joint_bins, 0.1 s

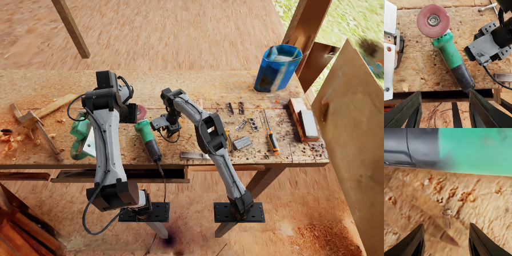R joints 34 142 128 -73 -23 -88, 368 130 47, -19 35 -92, 84 54 3, 47. L joints 12 78 98 -84 5 11, 278 243 300, 45 1 -89, -1 -100 -1, 51. Camera -184 4 918, 56 0 -83, 0 -100 1

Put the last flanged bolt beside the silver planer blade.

128 128 123 132 128 128 122 128 128 128 128 128 128 133
